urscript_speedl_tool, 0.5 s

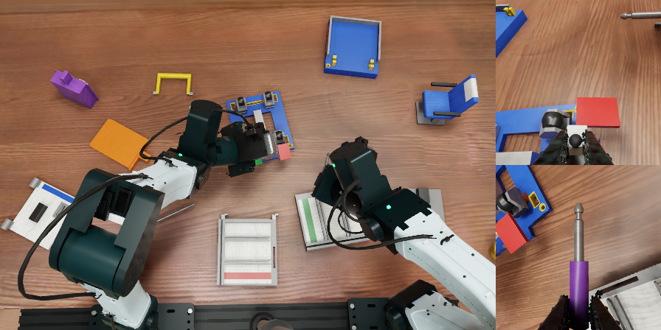R 154 807 244, -24 84 48, 87 41 -28, 10. L 43 818 325, 81 50 30, 20 25 -95, 7. Camera 899, 0 95 33, 100 0 0

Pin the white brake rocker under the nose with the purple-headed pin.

speedl(in_tool([-0.067, -0.047, 0.070, 0.28, -0.08, -0.39]), a=5) # right
rq_move(255) # right
speedl(in_tool([0.001, 0.000, 0.000, 0.00, 0.00, 0.00]), a=5) # left
rq_move(255) # left
